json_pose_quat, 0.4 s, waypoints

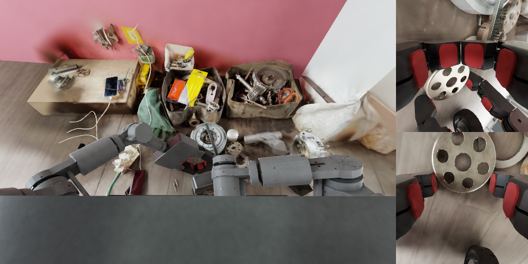R 364 -59 21, 7 2 -100, 29 -96 0, 106. L 478 -54 32, 1 -66 -75, 23 -73 64, 1. Base. Camera 140 -2 948, 51 0 -86, 0 -100 0
{"right": {"position": [0.364, -0.059, 0.021], "rotation": [0.006, -0.988, -0.146, -0.038], "gripper": 0.106}, "left": {"position": [0.478, -0.054, 0.032], "rotation": [0.351, 0.929, 0.110, -0.039], "gripper": 0.001}, "base": [0.000, 0.000, 0.000]}

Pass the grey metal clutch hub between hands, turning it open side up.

{"right": {"position": [0.382, -0.056, 0.020], "rotation": [0.004, -0.988, -0.149, -0.050]}, "left": {"position": [0.477, -0.055, 0.032], "rotation": [0.352, 0.928, 0.111, -0.042], "gripper": 0.000}}
